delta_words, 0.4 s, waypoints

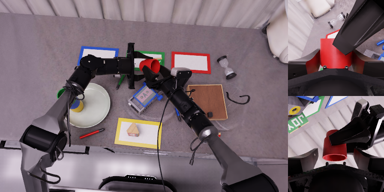R 41 599 332, -54 15 83, -72 -59 -37, 80. L 23 611 350, 91 35 21, 0 50 -86, 54. Camera 762, 1 94 35, 100 -1 0

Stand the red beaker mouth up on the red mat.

R left 2 down 1 away 12 cw 1 close 1 L right 0 tipaway 0 close 41
